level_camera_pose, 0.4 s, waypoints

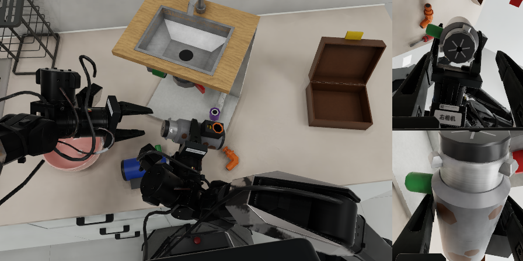R -13 618 279, 2 22 98, 37 -91 19, 56. L -115 571 279, 85 47 24, 37 -85 37, 58. Camera 763, 0 91 42, 100 0 0
R497655320502522598537409519056 L471643320585547524537415537058

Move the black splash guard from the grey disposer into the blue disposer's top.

R497654320502522598537409519045 L480648319585546525535415538058
